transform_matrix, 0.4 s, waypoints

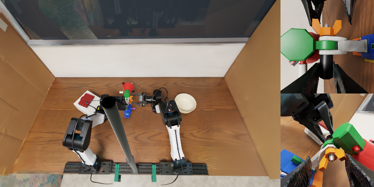R 447 25 130, 4 100 0, 84 -3 55, 55. L 447 110 137, 75 -50 -43, -47 4 -88, 20. Camera -91 -44 1017, 55 2 -83, 1 -100 -1
right matrix: -0.548 0.836 0.039 0.447 0.023 -0.031 0.999 0.025 0.836 0.548 -0.002 0.130; gripper: 0.055
left matrix: -0.457 -0.474 0.753 0.447 -0.864 0.035 -0.503 0.110 0.212 -0.880 -0.426 0.137; gripper: 0.020

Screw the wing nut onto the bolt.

right matrix: -0.913 0.405 0.041 0.450 0.037 -0.017 0.999 0.026 0.406 0.914 0.000 0.132
left matrix: -0.453 -0.477 0.753 0.447 -0.865 0.031 -0.500 0.109 0.215 -0.878 -0.427 0.137; gripper: 0.000
